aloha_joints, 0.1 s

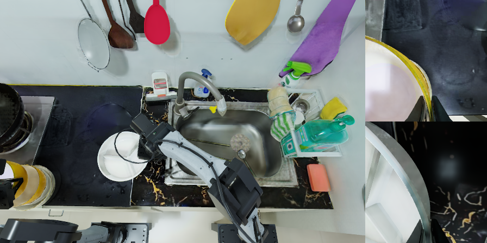R joints 49 119 95 -51 -13 50, 272 138 248, -1 33 -94, 0 -94 -33, 7. L joints 79 91 83 -77 36 77, 152 500 379, 60 -4 -80, 1 -100 5, 7. Camera 63 14 1003, 43 -1 -90, 1 -100 1
[1.386, 1.589, 1.457, -1.349, 0.636, 1.336, 0.07, 0.848, 2.080, 1.651, -0.893, -0.229, 0.878, 0.07]

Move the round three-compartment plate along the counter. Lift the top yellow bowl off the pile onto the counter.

[1.346, 1.569, 1.453, -1.330, 0.620, 1.367, 0.00, 0.833, 2.108, 1.683, -0.897, -0.214, 0.910, 0.00]
